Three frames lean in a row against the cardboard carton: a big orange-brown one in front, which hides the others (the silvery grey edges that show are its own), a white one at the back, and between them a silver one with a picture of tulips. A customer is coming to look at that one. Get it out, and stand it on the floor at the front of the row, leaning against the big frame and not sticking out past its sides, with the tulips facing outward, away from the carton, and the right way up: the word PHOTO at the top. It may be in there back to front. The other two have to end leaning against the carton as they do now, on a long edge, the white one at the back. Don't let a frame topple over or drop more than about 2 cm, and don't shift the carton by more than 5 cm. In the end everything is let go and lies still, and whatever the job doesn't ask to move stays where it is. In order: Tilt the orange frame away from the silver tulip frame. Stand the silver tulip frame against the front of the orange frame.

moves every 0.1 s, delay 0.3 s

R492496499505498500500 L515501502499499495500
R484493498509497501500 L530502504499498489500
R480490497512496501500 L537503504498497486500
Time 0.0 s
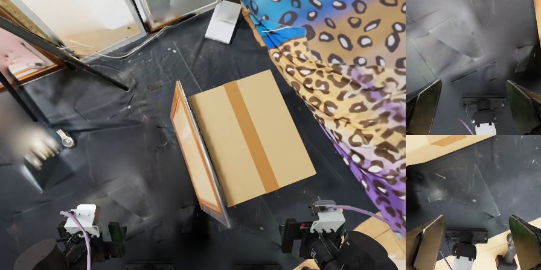C581 R571642208497589545600502504087 L437641207501587548600499501087

R477483495516496501500 L545503505498496483500
R477480496518496502500 L548503506497495481500
R478483498517496502500 L546503506497495481500
R478483500517496503500 L548502507496494480500
R477483501517496504500 L549501508496494480500
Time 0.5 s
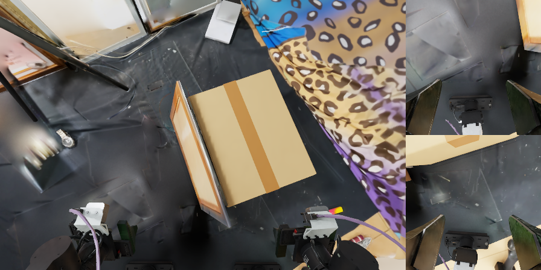C581 R565641206494584554599501511087 L448641208510587548599487503087

R479484501516497504500 L547501508496494481500
R479482500517497504500 L548499508496494480500
R478481500519496504500 L550499508496494480500
R480481500518497504500 L548498508496495481500
R481479501519497504500 L549497508495495480500
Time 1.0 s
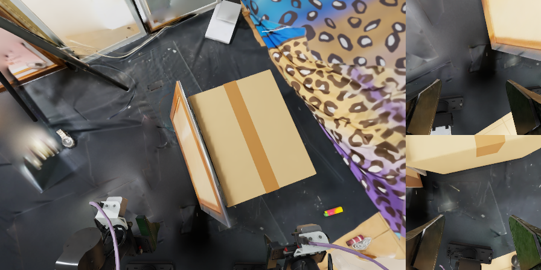C581 R557638205488575565598501518087 L463642210523586546595470508087

R482478502519497504500 L550496508495495480500
R484480502518498504500 L547496508495495481500
R484479501518498504500 L549496507494496480500
R485478502519498505500 L548495508494495481500
R486478502518498505500 L546494508494496482500
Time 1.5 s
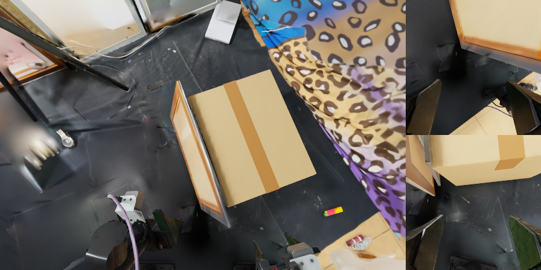C581 R548634202477561576596501528087 L481641212539581544586451515087

R492480503515500504500 L535495506496497486500
R493480504514501504500 L529495506496497487500
R494482504512501504500 L526495504496498488500
R494484502512500504500 L527495504497499489500
R496483502511501504500 L525497503497500490500
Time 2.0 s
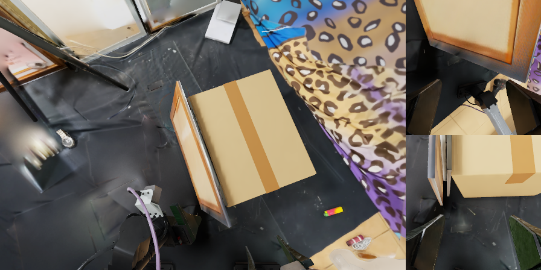C581 R543631200471550582594500533087 L493640215548577542577440521087

R497483501511501503500 L522498503497500491500
R497484502510501503500 L519498503497500492500
R497485502509501503500 L519498502497500492500
R498486502508501503500 L518498502497500493500
R497485501509501504500 L518498501497500493500
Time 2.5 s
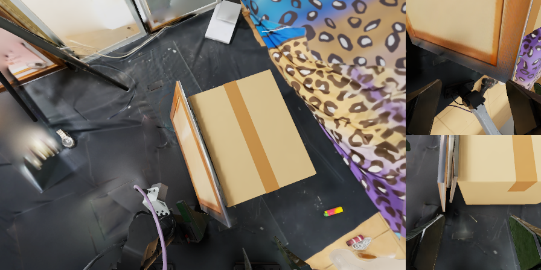C581 R540629200468543584593499536087 L499638216554573542571434524087

R498486501508501504500 L516498501498501494500
R499487501507502503500 L513498501499501495500
R501487502506502503500 L510499501499501496500
R501488502506502503500 L508500500498502496500
R501488502506502503500 L508500500498502497500
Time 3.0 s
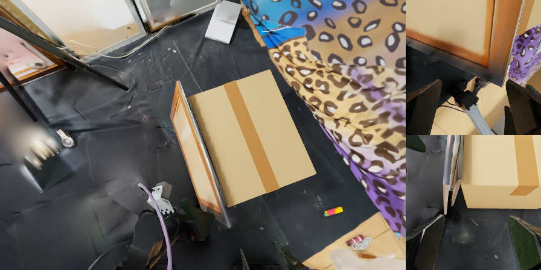C581 R539629200466540585593499537087 L503638216556571542568431526087

R501489502506502503500 L508501500499502497500
R502490501505502502500 L506500500499501497500
R501493501503502502500 L504499499
R500497501 L502498499
hold
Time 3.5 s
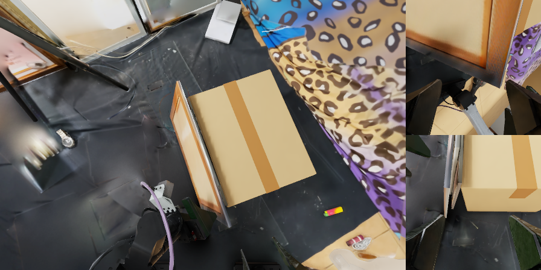C581 R539626200467536587593499536087 L504638217558570540566430527087

hold
hold
hold
R497502506498499500460 L513500505
R494502512497499500460 L527501511
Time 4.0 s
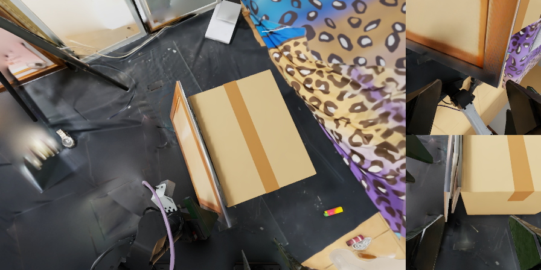C581 R539625200467534588594500535087 L505638217560570540565429527087

R494501512497499501474 L526501513
R491499516496499502500 L523506517502498501500
R489495518497499503500 L518509518504496501500
R487491520498498504500 L513515516504496501500
R487490522498498504500 L509525513503496501500
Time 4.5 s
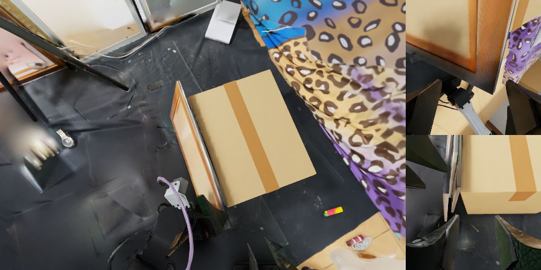C581 R538627203468537587594500535047 L513641217561570536566429527087

R486491523498498505500 L498530511502496502500
R485490523498497505500 L492522509503496502500
R484490523498497506500 L484503505505497501500
R484490524497497506500 L473497498503497502500
R483492526497497506500 L462493492502497503500
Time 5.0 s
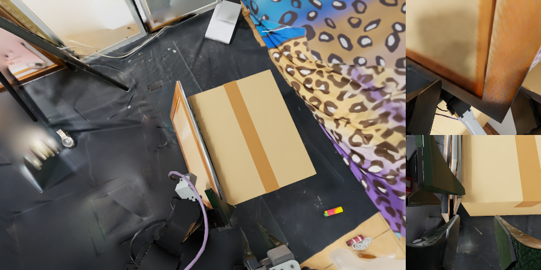C581 R534630212468543584594503534046 L518649219562570536565429527087

R483493527497497506500 L451490488501497504500
R482495529497497506500 L446490485500497504489
R481495530496497506500 L446492481500499504489
R480496531496497506500 L448498477498500504482
R479496531496497506500 L450502476498501504488
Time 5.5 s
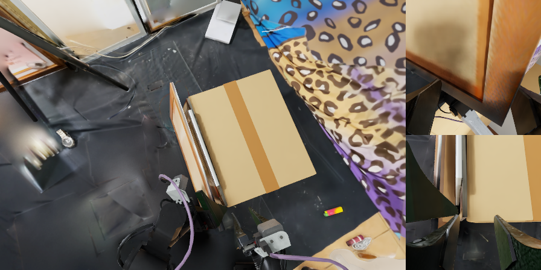C581 R528630222466547582594509534046 L511647219562567540563426525086

R479499531496497506500 L457504478497502504484
R478500532496497506500 L465506478497503504491
R479501530496497506500 L479503482498504503490
R480501527496497506500 L489501484499504501495
R483501522496497505500 L497498488500504500500
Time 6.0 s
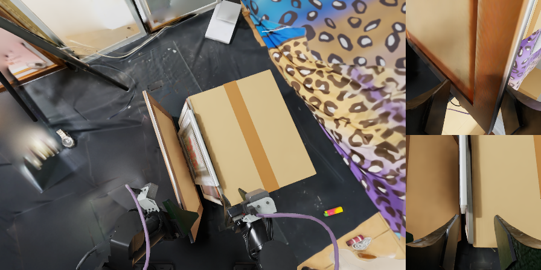C581 R521632235464551578593515533046 L491646215559569543564428528059

R488498514498497504500 L499497489500503499500
R490499510498497504500 L499496490
R491500509497497504500 L499496490
R490500511498497504500 L500496491
R489502511497496503500 L500497493
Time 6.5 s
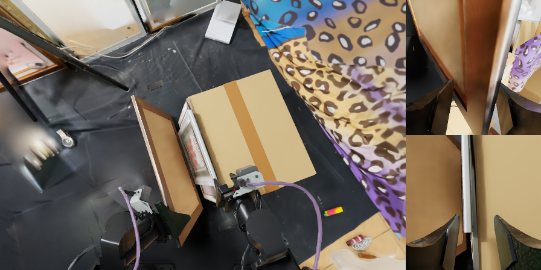C581 R516634243463552577593519532046 L488647213558570542565429527054

R490504509497496503500 L500498495
R491502509497497503500 L500499498
R492502508497497503500
R492501507498497503500
R494501505498497502500
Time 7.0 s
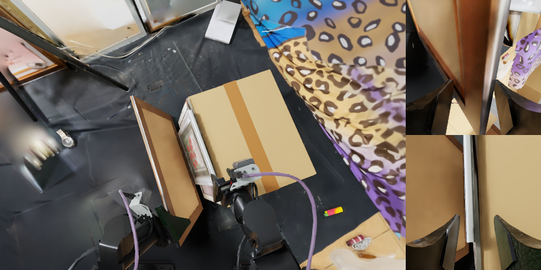C581 R514635247461553576592521532046 L488646211560569540565429526054

R495501503498497502500
R495500502498497502500
R495500502498497502500
R496501502498497502500
R496501502498497501500
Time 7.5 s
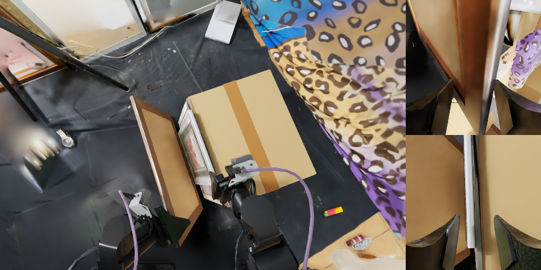C581 R513635248461552576592522532046 L488646210560569540565429526054

R496503500498497501500
R497503499498498500500
R500503497
R501503498
R501503498
R501502499
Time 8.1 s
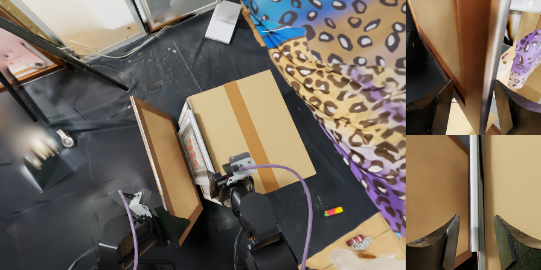C581 R511634249458552575591524534046 L488646210560570540565429526054

hold
hold
hold
hold
R497506508499500500500
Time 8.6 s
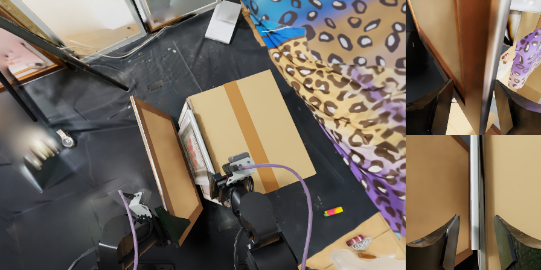C581 R511635249458553574591524534046 L488646210560570540565429526054

R492512514
R488518520498500499500
R486521522498499499500
R486514520500500499500
R484508515502500499500
R484500510504500498500
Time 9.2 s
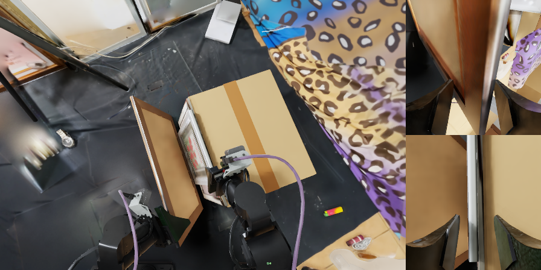C581 R510640253459556572591524534046 L488646210560570540565429526054

R486497508505500498500
R486496505506501496500
R484497502506502494500
R482499501507502493500
R482501501507502492500
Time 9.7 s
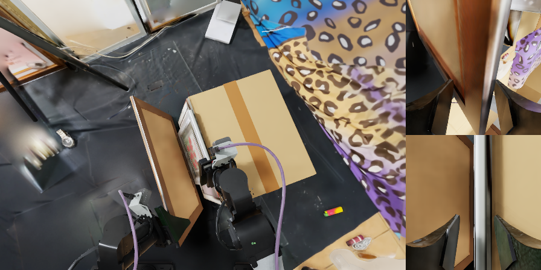C581 R504645256458559569591523535046 L488646210560570540565429526054

R488503502506503493495
R492505505505503494495
R497505507505503496488
R499505508504502497491
R500504507504502497487
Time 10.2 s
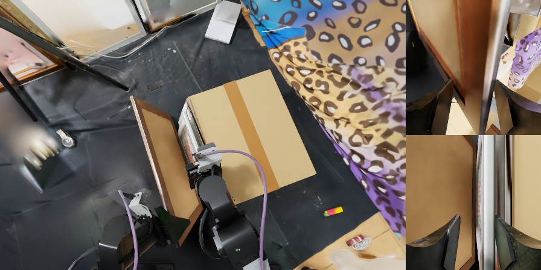C581 R496645253462559571592516536042 L488646210560570540565429526054

R499504506504502497492
R499504506503501498494
R499504505503501498500
R499504505503501498500
R499504505503501498500
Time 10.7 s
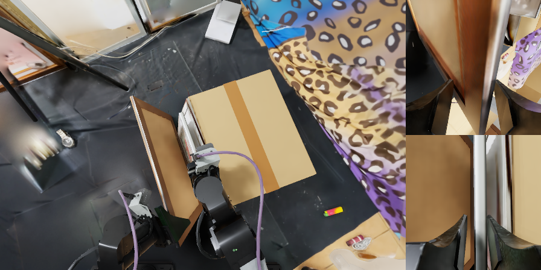C581 R497646253463559572592514535025 L488646210560570540565429526054

R499503503502500499475
R500501502501500499475
R500500501500500500485
R501500501500500500484
R501500501500500500484
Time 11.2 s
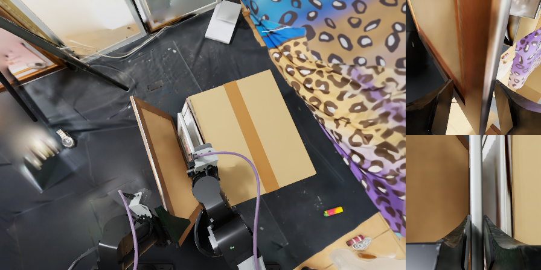C581 R496647255464558574593512535016 L488646210560570540565429526054

R502491501502500500490
R502482501503501501490
R506470495504501501490
R510457489506501502490
R516449476506501502490
R522441464506501502490
R522442466507501502490
R523440463507501503490
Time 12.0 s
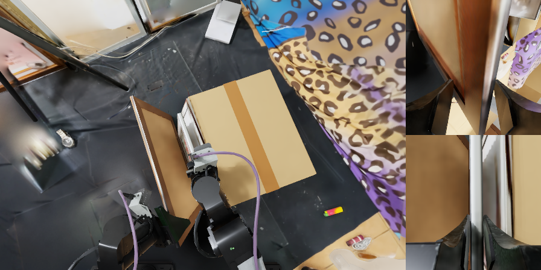C581 R496646254465558573593512535016 L488646210560569540565429526054

R522441468509502504490
R520443473510502505490
R518446476510502505490
R516448479511502505490
R515449481511503505490
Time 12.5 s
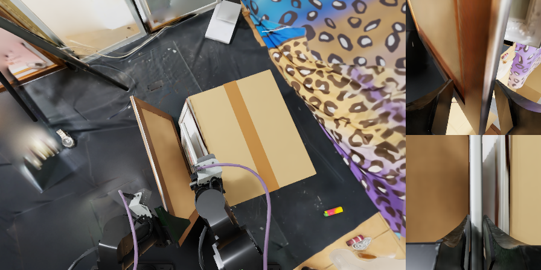C581 R500642244465563570593511536016 L488646210560569540565429526054

R515450483511503505490
R515450484511503506490
R515450484511503506490
R515450484511503506490
R514451486511503506490
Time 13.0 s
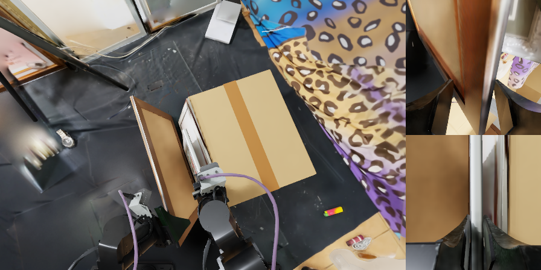C581 R502640240466564569593510536016 L488646210560569540565429526054

R513452488512503506490
R512454490512503506490
R511454491512503506490
R511454492512503506490
R511454493512503506490
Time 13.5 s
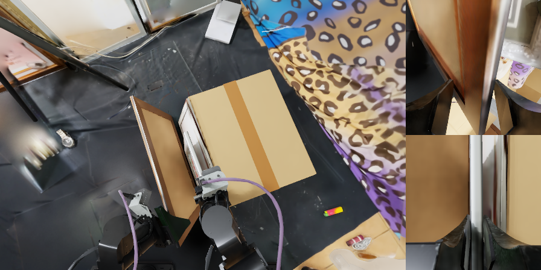C581 R503639238466564568593510537016 L488646210560569540565429526054

R510455493512503506490
R508460495510503506490
R504470499508502505490
R500481502505501504490
R497491504503500503490
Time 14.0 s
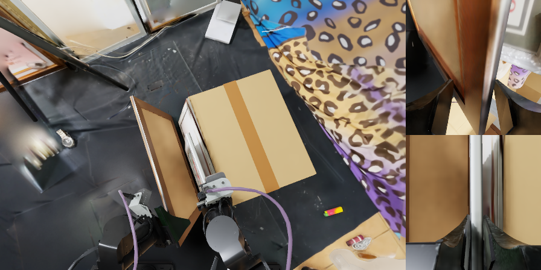C581 R505632235466560572593510536016 L488646210560569540565429526054

R495497504
R495498503
R495498503
R495498503
R496498503
R496499503
R497500502
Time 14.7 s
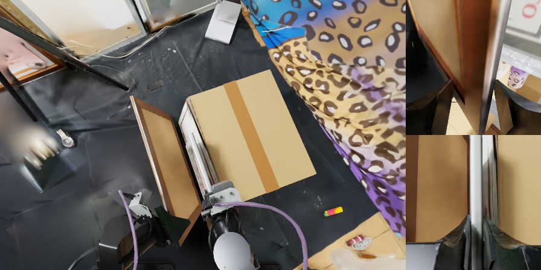C581 R506628235466556575593510535016 L488646210560569540565429526054

R497501501
R498502500
R498503499
R498503499
R499503499
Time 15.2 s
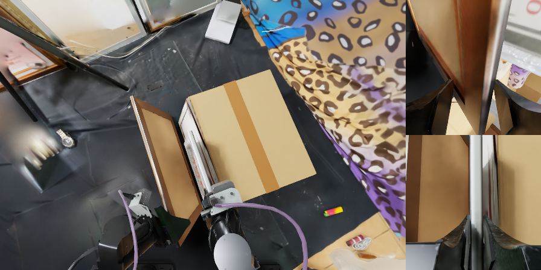C581 R506627236465554576593511535016 L488646210560569540565429526054

R499503500
R499503500
R499503500
R499503500
R499503500
R500503500
R500502500
R503499486499498498490
R506495472498497497490
R509492458498495496490
R510491458498495496490
R515489452498495496490
R518489452499495495490
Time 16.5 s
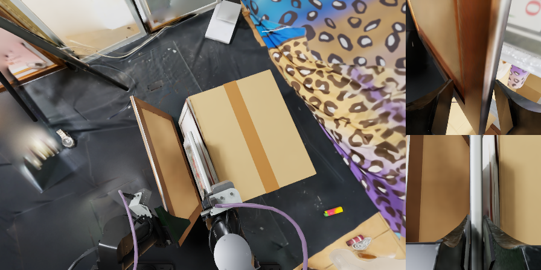C581 R506626235464555576593511536016 L488646210560569540565429526054

R521493449498494493490
R517499457497495493490
R520500458497495492490
R522502458497495492490
R525502453497494492490
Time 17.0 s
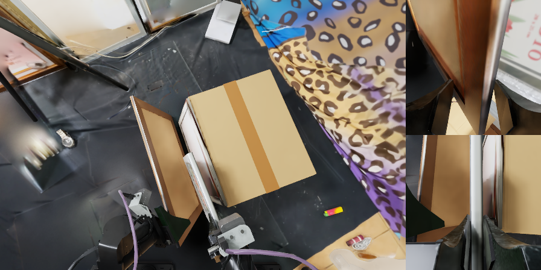C581 R509619220460553575591511541016 L488646210560569540565429526054

R522504460497495493490
R524502459497495493490
R525503459496495494490
R526505456496495493490
R522507462496495493490
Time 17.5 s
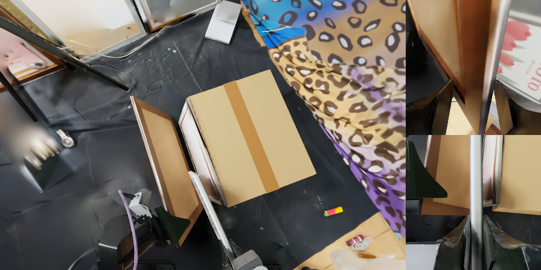C581 R516615207458553573589510544016 L488646210560569540565429526054

R524506461496496494490
R526507460496496494490
R528508457495496494490
R524509464495496494490
R524510463495497495490 L507500503500500500508
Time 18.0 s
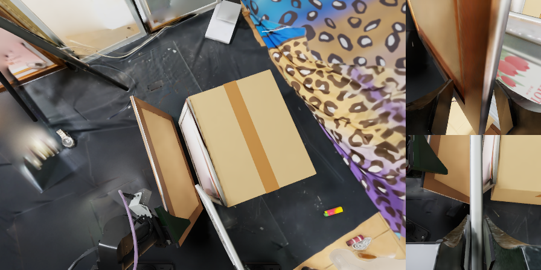C581 R524612195456554572588509546016 L488646210560569540565429526054

R524510462495497496490 L514500505500500500508
R527509458494498497490 L519500508500500500505
R526510454494497499490 L529503511499499501511
R523512452493497501490 L536506514498498501511
R516512462494496500490 L529508512498497502508
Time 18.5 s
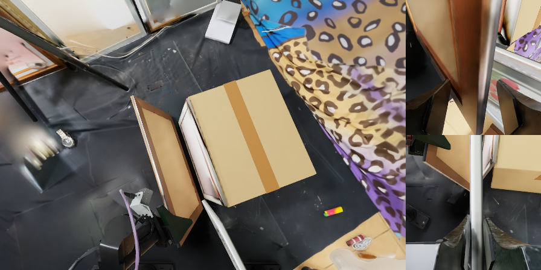C581 R532612182454554570587511548016 L490645211561569540565428525062

R507513472494495499490 L529512514498496502515
R500514481494494498490 L528514516498494503515
R497514489494495498490 L523511514499494503509
R494515499495495496490 L525510515500495503500
R492516506497496494490 L526508517500494503500
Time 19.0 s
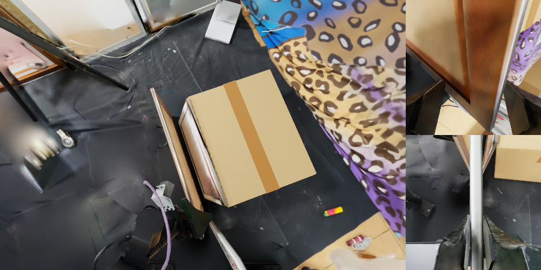C581 R539611166448551569584515552016 L505646216563568538565427523086

R486516512499494493490 L527508517500495503500
R483515515501492492490 L525512515499495503500
R483512518504494492490 L512508510498494505500
R483511520506496491490 L504502508498494505500
R483511519506497491490 L496489504499495504500
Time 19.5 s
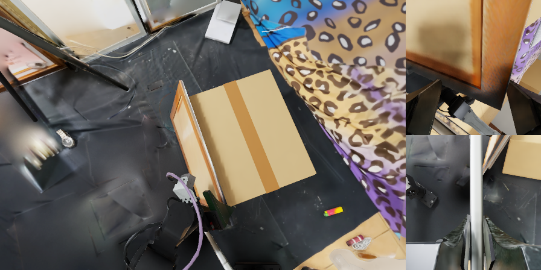C581 R536615165444555562580515558016 L518646220565566538564426522087

R484512519505499491490 L489485496497496505500
R487513518504503492490 L472495491497497510500
R488513517503504493490 L457507489497498515500
R490512514502505494490 L449518488497498518500
R492511514502507495490 L443514487499499520500
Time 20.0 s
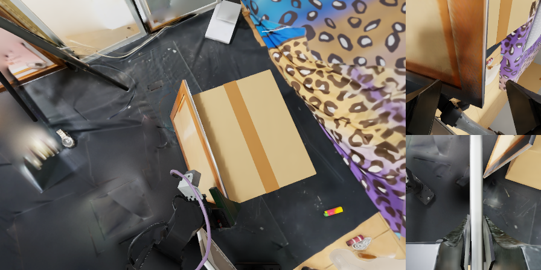C581 R529619168441556559574507567016 L521638223565563542562424520087

R492512513502507495490 L441507483502501520500
R492513513502508496490 L443502481503502519500
R491513513502509495490 L441502480504502519500
R491513513502509495490 L441503479504503519500
R492512513502509496490 L444505479503503519500
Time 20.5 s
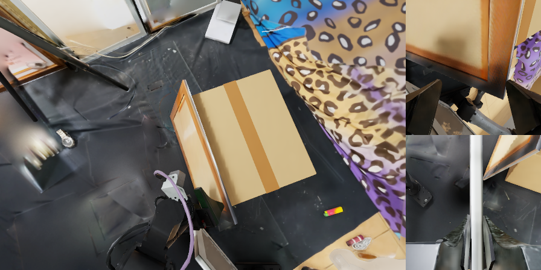C581 R525621169442556559574506567016 L507642223555573542572434521087

R491513516502511496490 L443506479502503520500
R491513517503511495490 L443508478501503521500
R491512516503511495490 L444507478500503520500
R489511518503512495490 L443505477500503520500
R488511521503512495490 L443504476501504521500
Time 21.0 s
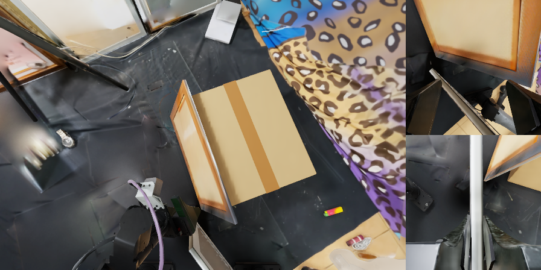C581 R520625170445558561577506564016 L490641220544577546582445514087

R488511522504512495490 L445504476500504520500
R487511525504512494490 L445503475500504520500
R487510528504512494490 L444503474499504521500
R487510529504512494490 L447503474499503520500
R487509533504512494490 L447503473499504520500
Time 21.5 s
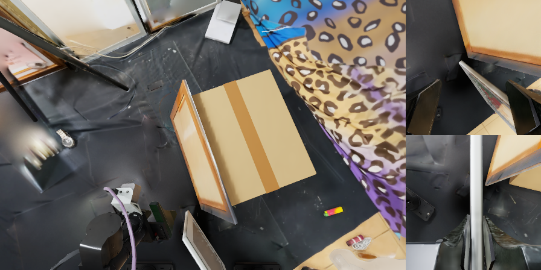C581 R513627174450558565582506557016 L470641218530582549592461509087

R488508537504512495490 L447502473498504521500
R490507537504512495490 L449503474497504520500
R490506540504510495490 L449504473496504520500
R489504541504509495490 L448502473496504520500
R490502541504508496490 L451501472497504520500
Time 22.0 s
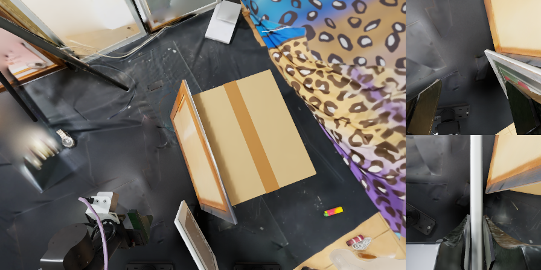C581 R505630182456559568586505551016 L454641215518584551597476505087

R488500542503506497490 L466501474496503515500
R487499543503504498490 L481502477495503511500
R488499541503503498490 L490504480494502507500
R487501542503502499490 L492505481494500506500
R487502543502501499490 L493505481494499505500
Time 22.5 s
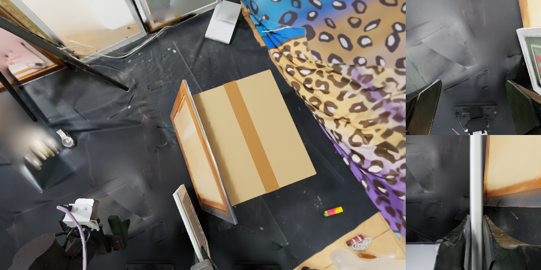C581 R498634198465559572591505540016 L439640212505585553600493501087

R487502543501501500490 L493505481494498504500
R486501544501501501490 L495504483494498503500
R486501542501501502490 L496504487495499502500
R487500538501500503490 L498505492496499501500
R490500530 L499504496
